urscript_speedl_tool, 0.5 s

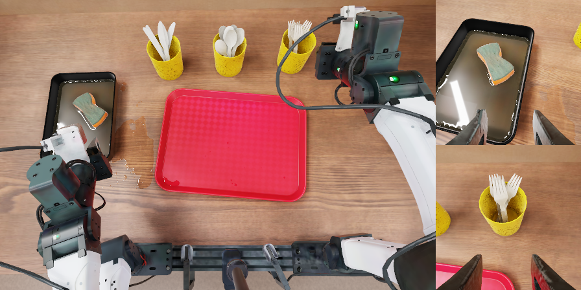R 236 550 381, -4 67 75, 100 3 3, 37. L -297 624 191, -22 54 81, 96 0 26, 37. Camera 790, -1 96 29, 100 1 0

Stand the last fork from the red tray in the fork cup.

speedl(in_tool([-0.007, 0.001, -0.018, -0.01, 0.00, -0.01]), a=5) # right
rq_move(158) # right
speedl(in_tool([0.000, 0.000, 0.000, 0.00, 0.00, 0.00]), a=5) # left
rq_move(158) # left
